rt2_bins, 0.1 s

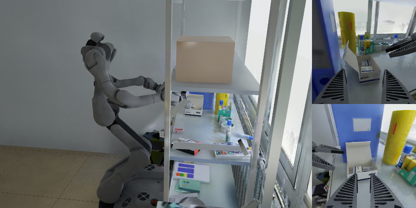R 392 70 103, 35 82 -46, 92 -39 1, 37. L 330 220 89, 87 -37 -34, -39 -92 1, 108. Base. Camera 306 -1879 828, -8 94 -34, 100 9 0

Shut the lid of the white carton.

0 127 117 128 128 128 125 177 128 128 128 128 128 128 22 128 128 128
